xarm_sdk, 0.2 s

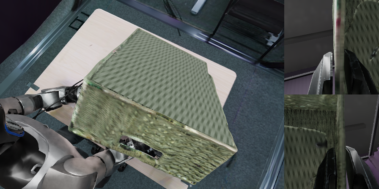R 223 -339 342, 7 -20 98, 9 -97 -20, 10. L 239 -79 361, 11 -21 97, 11 -97 -23, 11. Camera 123 -249 762, 28 16 -94, 49 -87 0
right.set_servo_cartesian([223.0, -338.8, 341.8, -11.7, -3.2, -174.0])
right.set_gripper_position(103)
left.set_servo_cartesian([239.3, -79.3, 361.0, -13.1, -4.7, -172.6])
left.set_gripper_position(110)

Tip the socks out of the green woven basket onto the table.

right.set_servo_cartesian([237.3, -329.0, 345.6, -11.9, -5.4, -173.5])
right.set_gripper_position(0)
left.set_servo_cartesian([251.3, -67.7, 362.2, -12.6, -7.2, -172.2])
left.set_gripper_position(0)
